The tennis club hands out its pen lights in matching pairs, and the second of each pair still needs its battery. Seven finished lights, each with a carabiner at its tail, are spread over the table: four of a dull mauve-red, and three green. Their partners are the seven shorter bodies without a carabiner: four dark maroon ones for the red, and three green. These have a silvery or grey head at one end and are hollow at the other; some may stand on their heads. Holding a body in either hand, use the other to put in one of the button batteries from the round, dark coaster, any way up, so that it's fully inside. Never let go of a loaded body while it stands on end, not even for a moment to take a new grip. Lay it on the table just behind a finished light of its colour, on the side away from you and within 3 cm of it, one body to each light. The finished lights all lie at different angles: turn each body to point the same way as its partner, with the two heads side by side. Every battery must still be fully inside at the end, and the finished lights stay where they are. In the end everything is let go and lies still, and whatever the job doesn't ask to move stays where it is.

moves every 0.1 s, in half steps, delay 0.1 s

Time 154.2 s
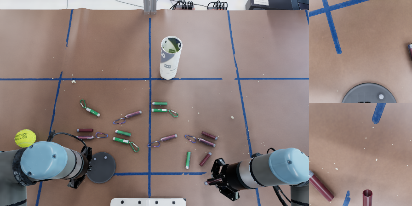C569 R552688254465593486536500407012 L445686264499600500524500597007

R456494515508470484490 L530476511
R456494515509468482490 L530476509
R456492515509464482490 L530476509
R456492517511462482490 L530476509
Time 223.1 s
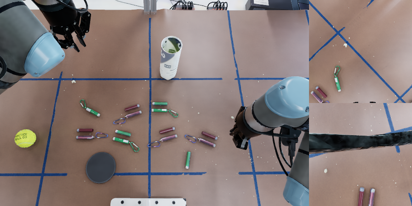C569 R569661291501600499476499403008 L445625347500600500567500575022

R522482493
R510492496
R504496498
hold
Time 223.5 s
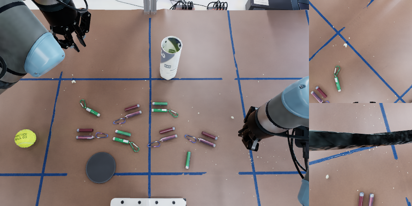C569 R573658289500600499476499403008 L445625347500600500567500575022

hold
L516512496498504500500
L558546484494518500500
L623594459486536498500
L696648422476558497500
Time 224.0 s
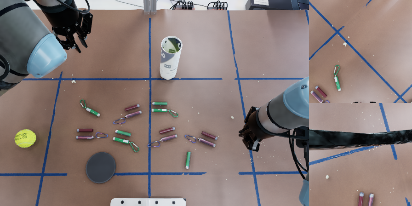C569 R574657289500600499476499403008 L449628346500600498569501572022

L674632429478550497500
L723666386472566495500
L669626407478550497500
L718658356472566493500
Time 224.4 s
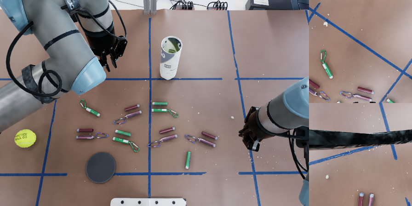C569 R574657289500600499476499403008 L470643338500599489583506556022

L667620381478550495500
L713652322472566491500
L664616355478550493500
L700638298472564489500
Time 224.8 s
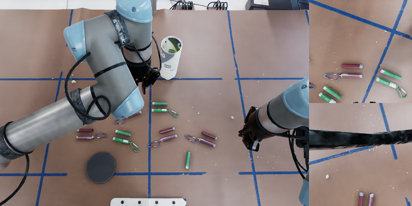C569 R573657289500600499476499403008 L496662320498597477595509530022

L652602340478548491500
L676616289472560489500
L631584334478544491500
L642590300476550489500
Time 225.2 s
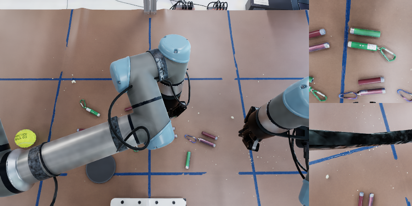C569 R573657289500600499476499403008 L513675301496595469599507510022

L634582294476550489500
L605562335482538491500
L582548364486532492500
L552528413490520494500
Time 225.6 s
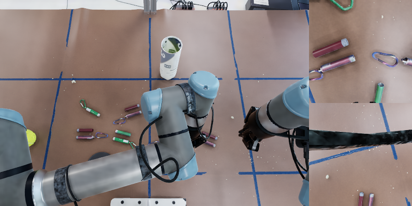C569 R573657289500600499476499403008 L529684279494592461599503490022

L531516447494512496500
L517508472496506498500
L508504486
L504502494
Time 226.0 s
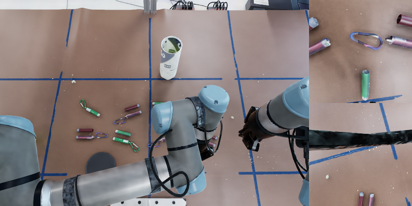C569 R573657289500600499476499403008 L534687270493591459599500484022

L502500496
hold
hold
hold
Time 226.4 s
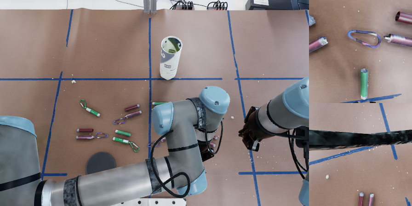C569 R573657289500600499476499403008 L534687270493591458599500483022

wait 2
L500510502500500500506
L500520502500500500506
L500530502500500500506
L500536502500498500506
L500534502
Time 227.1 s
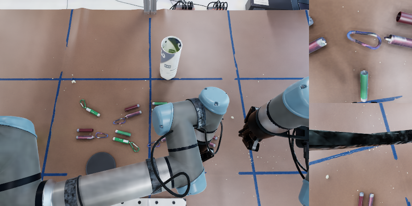C569 R574657289500600499476499403008 L534689270493591458599500483028

L500530502
L500526500
L500522500
L500520500
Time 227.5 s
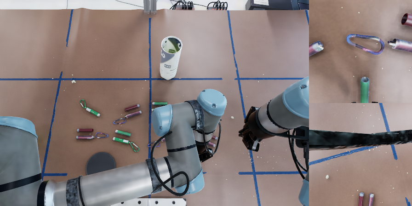C569 R574657289500600499476499403008 L534693270493591458599500484028

L500518500
L500516500
L500514502
L500512502
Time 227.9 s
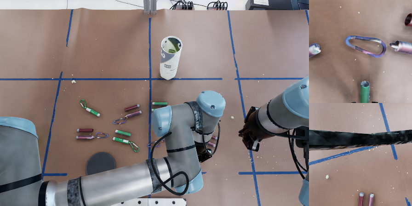C569 R574657289500600499476499403008 L534695270493590458599500484028

L500508502
L500506500
hold
L500502500502500500471
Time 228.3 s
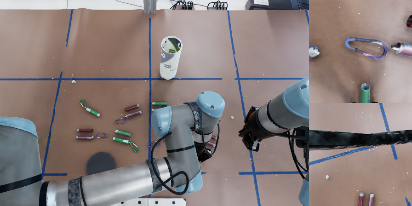C569 R574657289500600499476499403008 L534696270493590458599500484028

L500502500502500500471
L500502500502500500471
hold
L498500500500500500481
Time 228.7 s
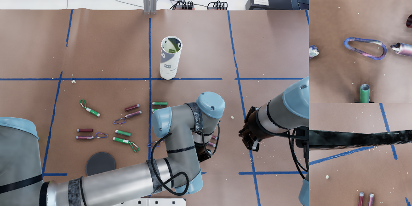C569 R574657289500600499476499403008 L534696270493591459599500484015

L498500500500500500488
L498500500498500500488
L498500500500500500488
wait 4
L500494502
L500486502
L500474502
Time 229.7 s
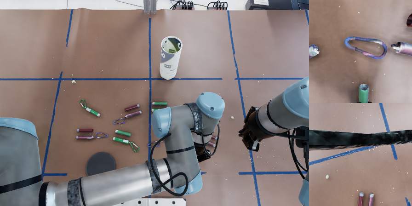C569 R574657289500600499476499403008 L534696270493591459599500484011

L500466502
L500458502
L500454504
L500464502
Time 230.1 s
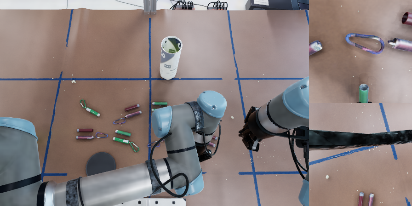C569 R574657289500600499476499403008 L534692270493591459599500484011

L500474502
L500484502
L500492502
L500496504
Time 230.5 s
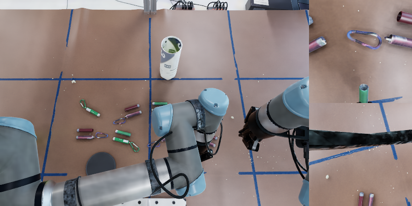C569 R574657289500600499476499403008 L534689270493591459599500484011

hold
hold
hold
hold
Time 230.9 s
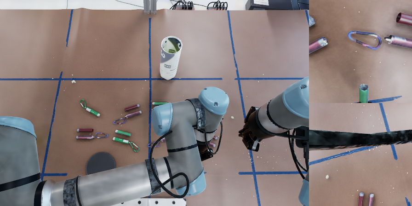C569 R574657289500600499476499403008 L534688270493591459599500484011

hold
hold
hold
hold
hold
